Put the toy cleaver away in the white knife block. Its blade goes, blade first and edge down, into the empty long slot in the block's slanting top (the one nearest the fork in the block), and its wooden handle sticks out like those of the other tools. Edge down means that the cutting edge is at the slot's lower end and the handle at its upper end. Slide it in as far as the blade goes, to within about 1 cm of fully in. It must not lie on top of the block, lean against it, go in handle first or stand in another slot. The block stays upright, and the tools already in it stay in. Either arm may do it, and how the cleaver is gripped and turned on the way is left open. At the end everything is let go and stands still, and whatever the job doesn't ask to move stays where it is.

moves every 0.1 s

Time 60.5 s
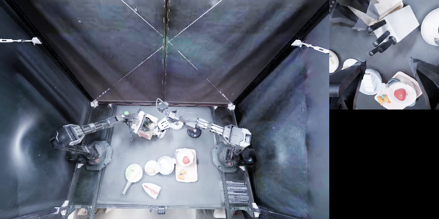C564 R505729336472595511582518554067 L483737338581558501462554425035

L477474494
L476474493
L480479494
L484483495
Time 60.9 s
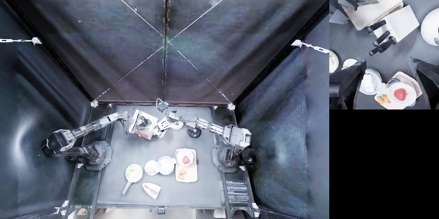C564 R505729336472595511582518554067 L476729337582558502463555425035

L491490495
L496494496
L499498496
L499498497
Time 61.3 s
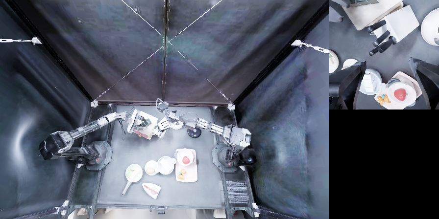C564 R505729336472595511582518554067 L474728336582558502462555426035

L500497497
L500497497
L500498497
L500498498
L500498498
L500497498
L500498498
L500498498
L500497498
L500498498
L500498498
L500498498
L500498497
L500498498
L500498498
L500498498
L500498498
L500498498
L500498497
L500498498
L500498497
L500498498
L500499498
hold
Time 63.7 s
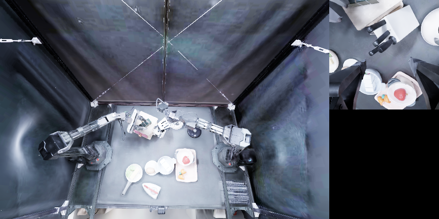C564 R505729336472595511582518554067 L474727336582558502463555425035

done
